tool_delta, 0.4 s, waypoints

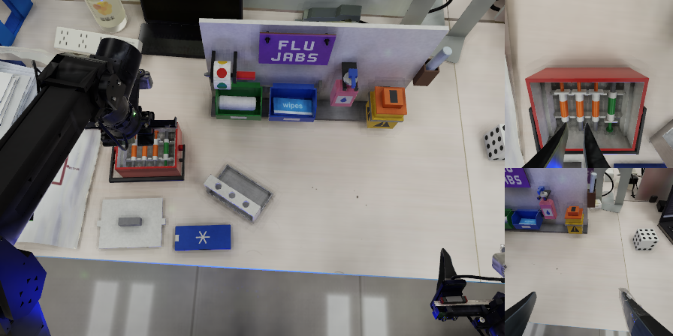R 311 550 55, -3 50 87, 100 -1 3, 83. L -206 682 281, 0 100 9, 100 0 3, 16. Camera 759, 1 95 31, 100 -1 0

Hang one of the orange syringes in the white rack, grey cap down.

R500500500500500500501 L500499545500500500499
